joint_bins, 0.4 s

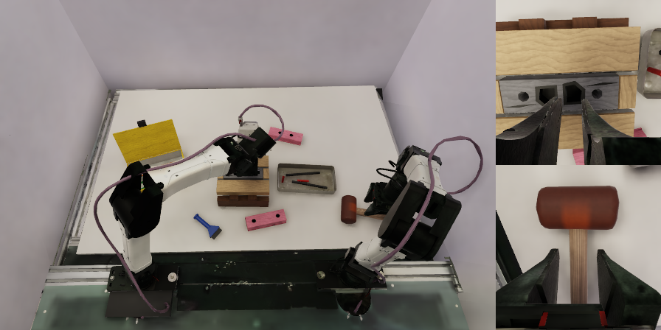R joints -30 87 56 -64 2 72, 198 -391 67, -9 2 -100, 97 -21 -9, 45. L joints -52 108 87 -42 -26 -42, 313 -2 118, 59 -5 -80, -6 -100 2, 22. Camera -177 -4 944, 52 0 -85, -1 -100 0

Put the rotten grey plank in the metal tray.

128 128 128 128 128 128 126 128 128 128 127 128 128 64
